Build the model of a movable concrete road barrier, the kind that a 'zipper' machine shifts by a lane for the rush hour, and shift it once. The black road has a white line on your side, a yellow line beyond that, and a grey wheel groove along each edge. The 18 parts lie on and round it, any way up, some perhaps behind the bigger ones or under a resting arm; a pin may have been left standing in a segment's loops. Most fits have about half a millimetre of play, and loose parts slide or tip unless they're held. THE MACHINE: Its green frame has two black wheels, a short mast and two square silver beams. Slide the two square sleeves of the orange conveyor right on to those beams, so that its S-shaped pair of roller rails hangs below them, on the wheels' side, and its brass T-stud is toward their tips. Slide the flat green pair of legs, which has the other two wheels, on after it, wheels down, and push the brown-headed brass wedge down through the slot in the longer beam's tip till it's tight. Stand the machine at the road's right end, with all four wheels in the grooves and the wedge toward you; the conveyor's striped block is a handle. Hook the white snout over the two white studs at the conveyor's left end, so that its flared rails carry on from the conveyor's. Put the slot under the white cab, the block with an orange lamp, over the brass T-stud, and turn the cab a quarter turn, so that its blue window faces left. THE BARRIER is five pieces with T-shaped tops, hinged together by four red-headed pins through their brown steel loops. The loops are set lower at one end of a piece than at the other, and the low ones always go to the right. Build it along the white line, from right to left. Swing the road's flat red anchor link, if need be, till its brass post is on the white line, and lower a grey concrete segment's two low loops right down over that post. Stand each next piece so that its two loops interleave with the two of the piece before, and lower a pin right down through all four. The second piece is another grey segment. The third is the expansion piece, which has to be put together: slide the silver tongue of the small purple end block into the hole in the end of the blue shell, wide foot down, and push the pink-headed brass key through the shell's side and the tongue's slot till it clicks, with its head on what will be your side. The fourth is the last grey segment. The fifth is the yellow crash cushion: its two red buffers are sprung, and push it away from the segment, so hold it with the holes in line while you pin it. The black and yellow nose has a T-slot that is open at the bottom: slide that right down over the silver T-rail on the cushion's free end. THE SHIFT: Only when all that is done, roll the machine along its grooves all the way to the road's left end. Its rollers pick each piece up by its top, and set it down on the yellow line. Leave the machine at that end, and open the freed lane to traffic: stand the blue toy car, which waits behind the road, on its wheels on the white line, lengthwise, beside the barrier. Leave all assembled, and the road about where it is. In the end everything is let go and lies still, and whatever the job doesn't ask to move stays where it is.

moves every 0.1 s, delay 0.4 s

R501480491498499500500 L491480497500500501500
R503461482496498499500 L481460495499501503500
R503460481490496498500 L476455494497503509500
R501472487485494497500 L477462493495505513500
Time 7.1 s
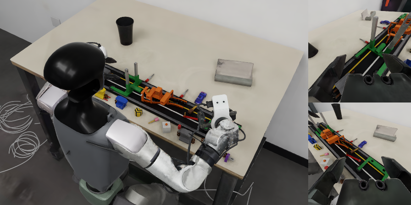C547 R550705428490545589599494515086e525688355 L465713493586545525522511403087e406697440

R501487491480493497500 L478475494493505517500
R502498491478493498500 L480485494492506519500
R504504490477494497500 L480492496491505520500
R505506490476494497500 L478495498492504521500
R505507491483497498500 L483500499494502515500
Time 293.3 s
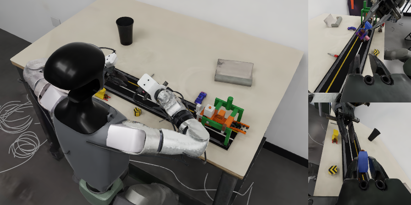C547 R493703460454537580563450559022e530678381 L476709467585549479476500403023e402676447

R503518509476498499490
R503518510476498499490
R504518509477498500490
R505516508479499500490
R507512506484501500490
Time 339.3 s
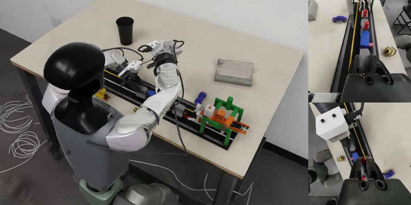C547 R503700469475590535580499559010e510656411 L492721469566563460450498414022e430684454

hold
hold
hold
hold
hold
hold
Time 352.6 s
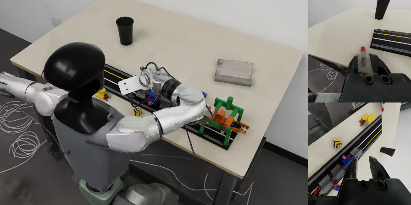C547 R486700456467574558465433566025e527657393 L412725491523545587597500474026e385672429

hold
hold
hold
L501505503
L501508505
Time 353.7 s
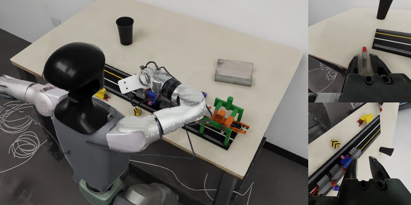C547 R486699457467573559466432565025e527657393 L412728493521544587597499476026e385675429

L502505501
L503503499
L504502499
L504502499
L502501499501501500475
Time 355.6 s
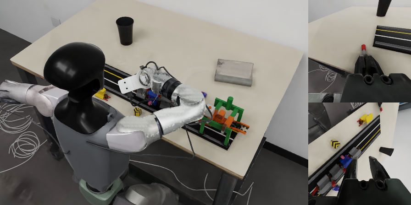C547 R486699457467573559466432565025e527657393 L412731494523544587597501474007e386679428

L520484491517518501495
L521486488516518502495
L523487486516517501495
L528486485517517501495
L531486483517517501495
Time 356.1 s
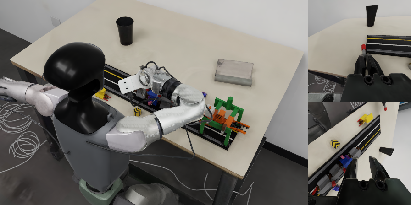C547 R486699457467573559466432565025e527657393 L418721492539529587590506457007e385677427

L534487481518517502495
L535487479518517503495
L538488478516516502495
L539488478515515502495
L531491482511511501495
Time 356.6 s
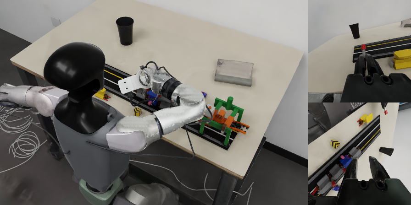C547 R486699457467573559466432565025e527657393 L429716486560510580577521440007e385682426

L531492482511511501495
L534490482512511501495
L534489483512511501495
L535490482511511501495
L537490481511511501495e506513500
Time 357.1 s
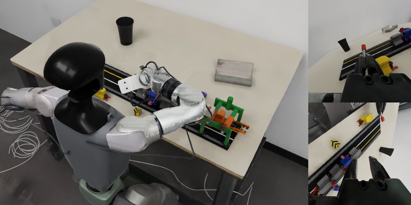C547 R486699457467573559466432565025e527657393 L443712478574498567563537432007e387686426

L538489481511510501495
L538489481512511501495
L539488482512511501495
L537490481511511501495
L526494485507508501495
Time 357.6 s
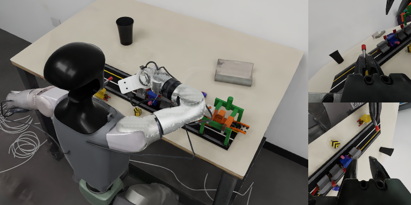C547 R486699457467573559466432565025e527657393 L458709470584490553551549429007e390690427

L522494487506507500495
L520494489505506499495
L521493489505506499495
L518494490504505499495
L515494491504505499495
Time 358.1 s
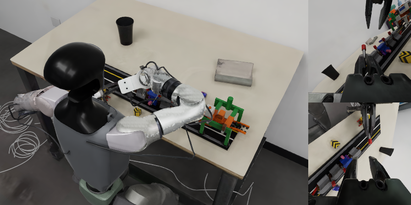C547 R486699457467573559466432565025e527657393 L470706465590486541541560431007e394695429

L513494492503504499495
L512493493503504499495
L512493493502503498495
L512493493503504498495
L510493493502504498495
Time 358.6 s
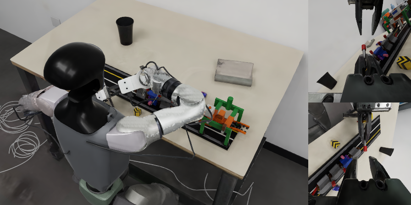C547 R486699457467573559466432565025e527657393 L477705462593484534536565433007e397697431

L507494495502503498495
L505495497
L504495497
L503494498
L503494498
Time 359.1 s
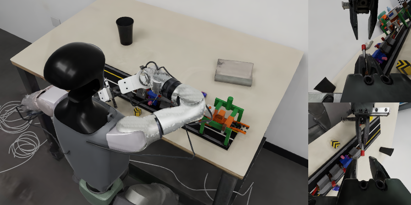C547 R486699457467573559466432565025e527657393 L480705460594484531533567433007e398698431

L503494498
L503495498
L502496498
L501497498
hold
hold
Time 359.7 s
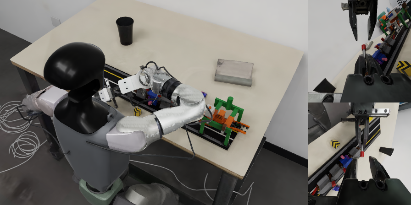C547 R486699457467573559466432565025e527657393 L481704460594483530533567434007e399698432

hold
hold
R498504503
R497507505500500501500
R498508506
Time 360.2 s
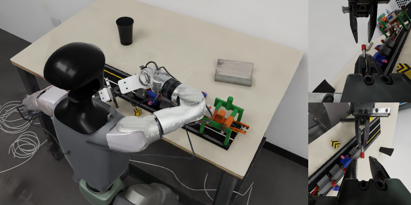C547 R486699457467573559466432565025e527658393 L481703459594482529534567434007e399698432

R500508505
R499507504
R498508505
R498508505500499500500
R499506504
R500504502
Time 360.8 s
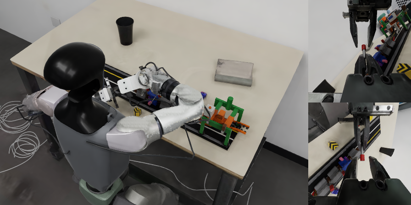C547 R484701459466573559467432565025e526659395 L481703459594482529534567434007e399698432

R500502500
hold
hold
R500501500500500500475
R500501500500500500475
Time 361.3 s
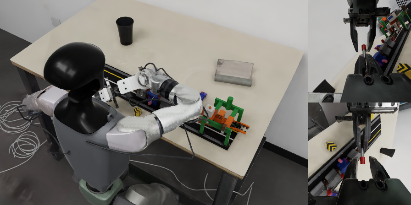C547 R484703460465573559467432565025e526660397 L481703459594482529534567434007e399698432

R500501500500500500487
R500500500500500500491
R500500500500500500491
R500500500500500500491
hold
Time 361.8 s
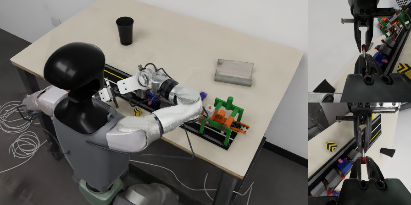C547 R484704460465573559467432565010e526660397 L481703459594482529534567434007e399698432

hold
hold
hold
L500500500500500500514
L500500500500500500512
L500500500500500500509
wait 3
L490497492499501501500
L479493483
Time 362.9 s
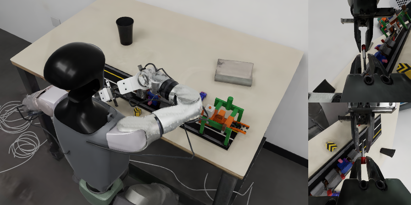C547 R484704460465573559467432565010e526660397 L481703459594482529534567434018e397697432

L471496494499505503520
L470500509498510503520
L470507520496511504512
L469512522494510508500
L470515521493511513500
R499501503503495494491 L473514520492510516500
R498501505505489489491 L476512518491508517500
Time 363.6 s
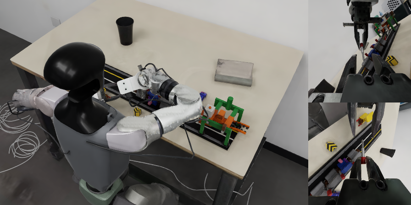C547 R484704460465573559467432565010e526660397 L470705458598489519521568429037e393690432

R498502507507485484491 L479509515490507518500
R499501507508484483491 L482507514490506518500
R499502507509484483491 L484505513489505518500
R499502507509484483491 L485505513489505519500
R499502507509484483491 L485504514489504519500
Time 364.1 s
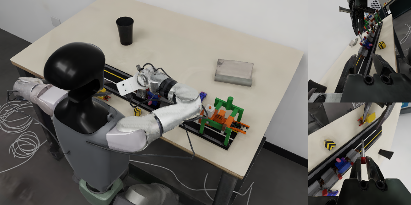C547 R483704462466573559454432558010e524660398 L460711463599514500491561421038e394683438

R500501507508485483491 L486503513489504519500
R501501507508485483491 L486503513489504520500
R501501506508485483491 L486502513489504520500
R501502506509485482491 L485503514490503520500
R501502506509485482491 L485504513490502521500
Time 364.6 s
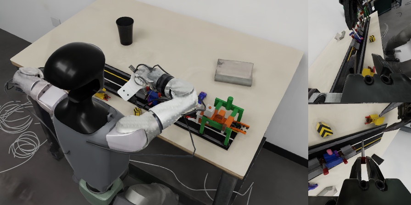C547 R482704465469573561427441535010e522657401 L456713466590539483465543416038e395677441

R501502506508485482491 L486505513491501522500
R502501505507486483491 L486507511493500522500
R503501504505490488491 L488506509496499516500
R503501503504492490491 L490506508498498513500
R503501504504493490491 L492506509499497512500
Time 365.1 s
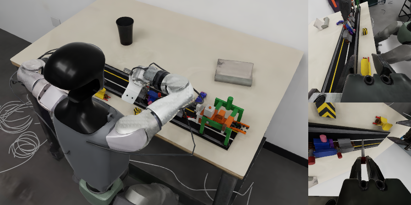C547 R481705467473573563410458509010e519655404 L451714469572561467448518417038e399674445

R502500504505492489491 L493505509499497514500
R503500504504493491491 L493504508500497511500
R503500504505491489491 L495502507500498506500
R503500504506488486491 L498500505501498502500
R503500505508486483491 L500498506
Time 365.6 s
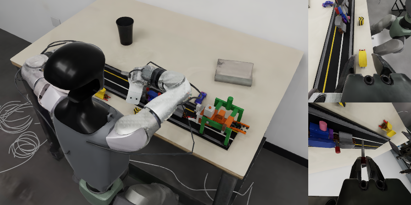C547 R480705468475572564404473493010e517653405 L448717471557574464445502417038e401673447

R503501505508485482491 L499497506
R503501504505490487491 L499497506
R504500502502496493491 L499497505
R505499502e502502499 L500498504
R504499502e502502499 L500499503
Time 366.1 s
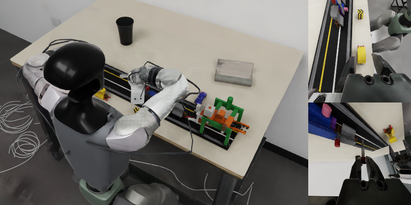C547 R480706469476571566404492474010e515651406 L447718472553577464445498416038e402673448

R504497503
R505497503
R504498502
R503499501
R502499501
